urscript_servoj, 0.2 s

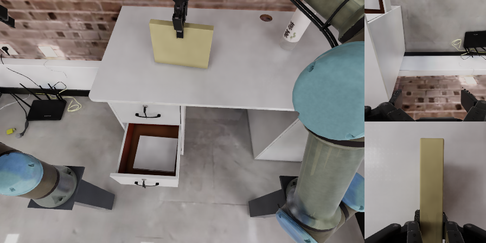R joints 124 -64 55 -81 -90 133, 481 17 145, 0 0 -100, 99 -14 0, 29. L joints 72 -127 111 -103 -81 -16, 373 540 228, 48 1 -87, -2 100 1, 88. Camera -112 -15 560, 49 2 -87, 5 -100 0
servoj([2.1703, -1.1085, 0.9539, -1.4149, -1.5704, 2.3216]) # right
rq_move(169) # right
servoj([1.2624, -2.2119, 1.9452, -1.7957, -1.4149, -0.2721]) # left
rq_move(0) # left

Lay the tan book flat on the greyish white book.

servoj([2.1701, -1.1074, 0.9355, -1.3965, -1.5703, 2.3215]) # right
rq_move(255) # right
